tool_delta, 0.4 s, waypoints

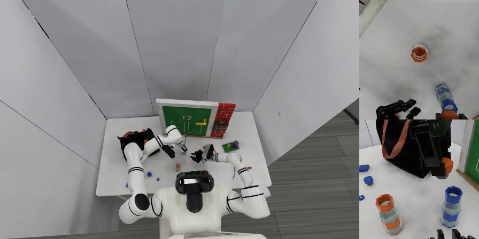R 64 1292 436, -72 64 26, 38 4 93, 17. L -4 1202 460, 14 98 12, -68 1 74, 28. Camera 1371, -2 87 49, 100 2 0

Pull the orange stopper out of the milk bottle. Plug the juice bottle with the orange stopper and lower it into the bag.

R414442418484486523499 L544476466489500448472
